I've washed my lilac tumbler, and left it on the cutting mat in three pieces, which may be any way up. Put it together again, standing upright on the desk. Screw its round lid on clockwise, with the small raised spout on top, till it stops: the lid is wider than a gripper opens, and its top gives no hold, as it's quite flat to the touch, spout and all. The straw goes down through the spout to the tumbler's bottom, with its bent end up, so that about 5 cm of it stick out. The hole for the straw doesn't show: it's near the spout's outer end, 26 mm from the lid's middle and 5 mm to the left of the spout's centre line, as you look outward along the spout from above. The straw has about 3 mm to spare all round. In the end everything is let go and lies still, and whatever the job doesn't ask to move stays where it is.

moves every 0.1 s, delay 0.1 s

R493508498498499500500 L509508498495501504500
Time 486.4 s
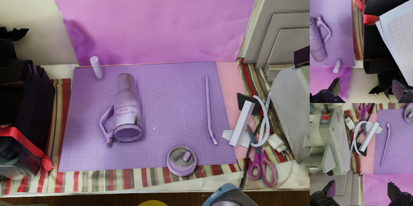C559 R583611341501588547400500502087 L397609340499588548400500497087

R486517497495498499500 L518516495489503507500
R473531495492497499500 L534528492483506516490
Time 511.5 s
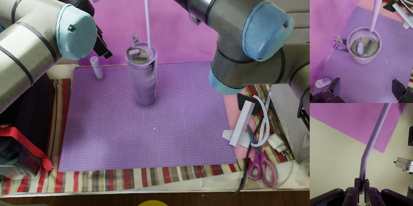C559 R485569381436501577429538441009 L461629373528595513542500409087

R467506499
R484503500
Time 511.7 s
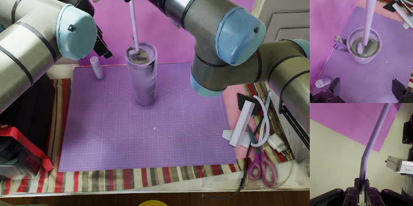C559 R477571381436500577429538441009 L461629373528595513542500409087

R493501500
hold
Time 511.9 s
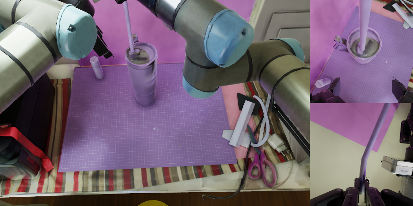C559 R474572381436500577429538441009 L461629373528595513542500409087

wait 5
R501501500499500502491
R502503501499500503491
R502504501499500504491
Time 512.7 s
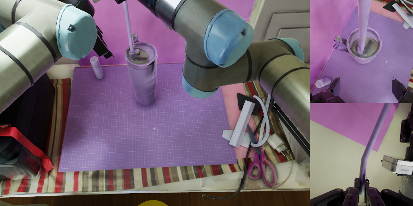C559 R474571381436500577428537441009 L461629373528595513542500409087

R502505501499500503491
R501508500
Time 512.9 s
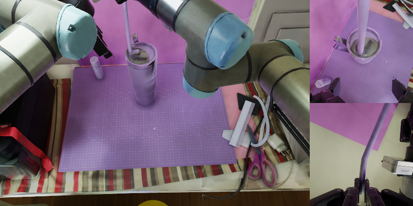C559 R475572381436498577427535441009 L461629373528595513542500409087

R501511500
R500513500
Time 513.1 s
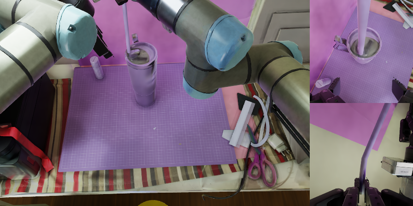C559 R475573381436498577427534441009 L461629373528595513542500409087

R500512500
R500508500
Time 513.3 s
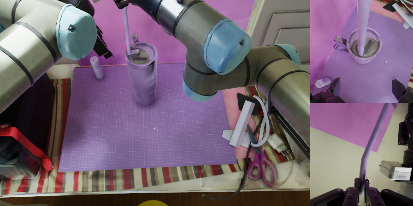C559 R475575381436498577427534441009 L461629373528595513542500409087

R500504500
R500503501
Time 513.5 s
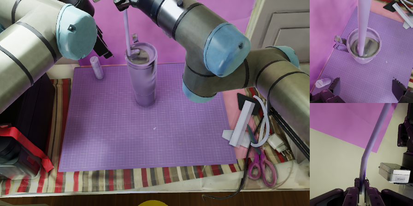C559 R475576381436497577427534441009 L461629373528595513542500409087

R500503501
R500503501
R500503501
R500503501
R500503501
R500503501
R500503501
R500503501
R500503501
R500503501
R500497501
R500491501
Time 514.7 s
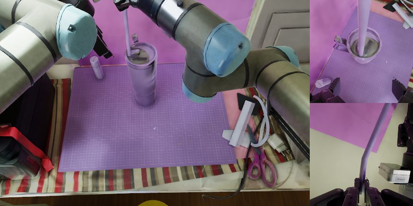C559 R475576381436498577427534441009 L461629373528595513542500409087

R500486500
R501483499
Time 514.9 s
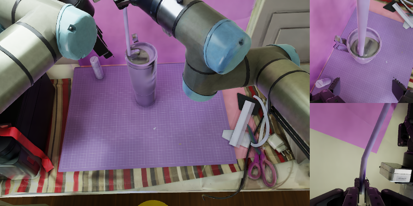C559 R475574381436499577427534440009 L461629373528595513542500409087

R501489499
R501494499
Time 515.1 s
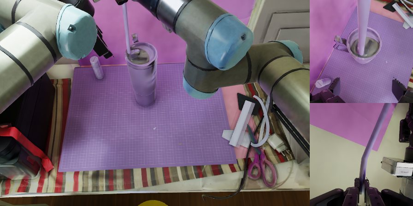C559 R475572381436499577427534440009 L461629373528595513542500409087

hold
hold
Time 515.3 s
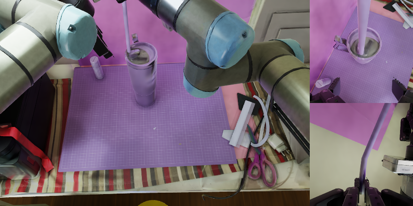C559 R475571381436498577427534440009 L461629373528595513542500409087

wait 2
R499501500501500499491
R499503500
R499504500501500498491
R499505500501500498491
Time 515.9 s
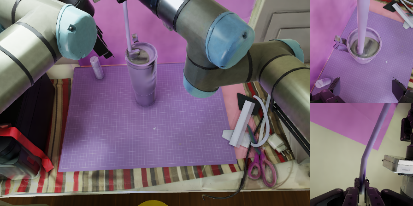C559 R475571381436498577427535441009 L461629373528595513542500409087

R498508500
R499510500
